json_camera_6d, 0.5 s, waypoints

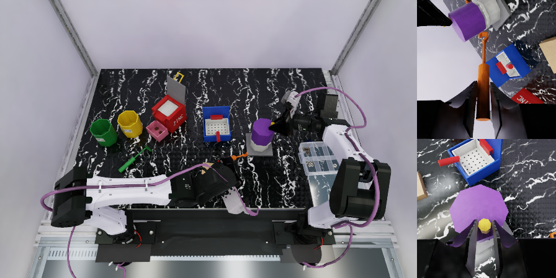R 236 -49 954, -81 -17 57, 48 -74 47, 15. L 65 76 837, 59 -19 79, -55 62 56, 16. Camera 952, -1 -51 -86
{"right": {"position": [0.236, -0.049, 0.954], "rotation": [-0.340, -0.652, -0.678, 0.483, -0.740, 0.469], "gripper": 0.015}, "left": {"position": [0.065, 0.076, 0.837], "rotation": [0.594, 0.761, -0.260, -0.552, 0.620, 0.558], "gripper": 0.016}}

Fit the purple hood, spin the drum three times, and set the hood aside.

{"right": {"position": [0.236, -0.050, 0.955], "rotation": [-0.338, -0.649, -0.682, 0.481, -0.741, 0.468], "gripper": 0.000}, "left": {"position": [0.066, 0.076, 0.837], "rotation": [0.591, 0.763, -0.261, -0.550, 0.618, 0.562], "gripper": 0.000}}
